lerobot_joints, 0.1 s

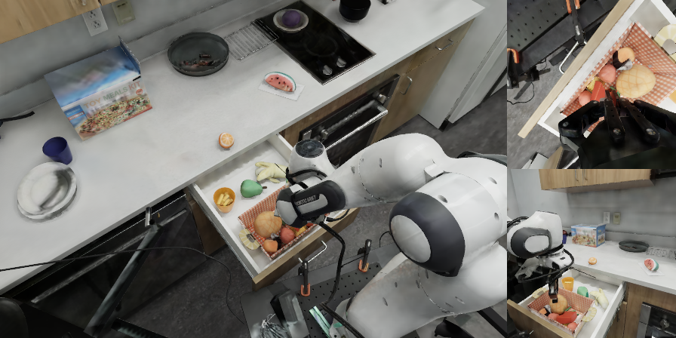R joints 22 -8 -13 -163 -2 153 42, 346 66 193, -3 2 -100, 52 86 0, 8. Camera -86 351 1239, 51 -17 -84, -32 -95 0
{"j1.pos": 21.9, "j2.pos": -8.3, "j3.pos": -12.8, "j4.pos": -163.2, "j5.pos": -1.7, "j6.pos": 153.0, "j7.pos": 42.4, "grip.pos": 9}

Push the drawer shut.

{"j1.pos": 18.8, "j2.pos": -11.8, "j3.pos": -16.6, "j4.pos": -165.4, "j5.pos": -6.5, "j6.pos": 151.1, "j7.pos": 30.1, "grip.pos": 0}
